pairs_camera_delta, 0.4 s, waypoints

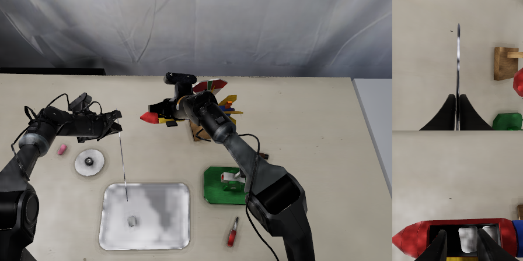R -74 -63 882, -39 -4 92, 92 -3 39, 26. L -236 -8 891, 50 5 86, 79 -43 -43, 1. Camera 926, 4 -48 -88

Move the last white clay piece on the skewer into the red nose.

R: position x=+21 y=-16 z=-47 rotation rx=-0.1 ry=+0.3 rz=-0.1 grip=+7 | L: position x=+0 y=+0 z=+0 rotation rx=+0.0 ry=+0.0 rz=+0.1 grip=-1
